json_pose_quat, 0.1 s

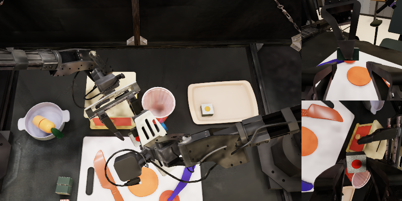R 15 -13 177, 39 46 -80, 70 42 58, 36. L 35 5 166, -83 -50 -25, -52 86 0, 49. Camera -219 -29 866, 44 -2 -90, -2 -100 2
{"right": {"position": [0.015, -0.013, 0.177], "rotation": [0.068, 0.439, 0.840, 0.310], "gripper": 0.036}, "left": {"position": [0.035, 0.005, 0.166], "rotation": [0.589, 0.211, -0.762, 0.165], "gripper": 0.049}}

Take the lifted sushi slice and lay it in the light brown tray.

{"right": {"position": [0.033, -0.052, 0.198], "rotation": [0.041, 0.472, 0.835, 0.281], "gripper": 0.021}, "left": {"position": [0.045, 0.049, 0.157], "rotation": [0.532, 0.176, -0.816, 0.142], "gripper": 0.050}}
